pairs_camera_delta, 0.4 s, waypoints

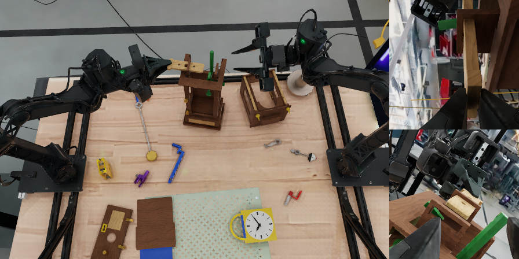R 115 -185 832, -99 12 -7, -11 -99 -13, 38. L -77 -184 864, 94 -32 11, 3 42 91, 7. Camera 1009, -4 -41 -91

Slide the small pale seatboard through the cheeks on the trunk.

R: grip=-1 | L: position x=+24 y=+3 z=-3 rotation rx=+0.2 ry=+0.4 rz=-0.3 grip=-7
